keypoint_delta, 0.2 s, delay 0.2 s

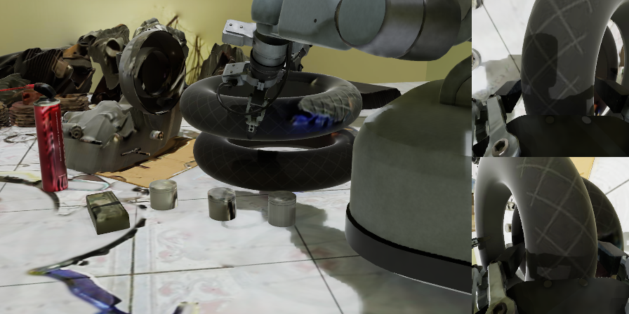R 115 314 1533, -39 75 -54, 20 64 74, 93. L 37 317 1222, -13 83 54, 21 -51 83, 95. Camera 475, 0 31 95, 100 0 0

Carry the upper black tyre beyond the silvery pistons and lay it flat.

R493485498503512516491485482 L495484503493507483503486526
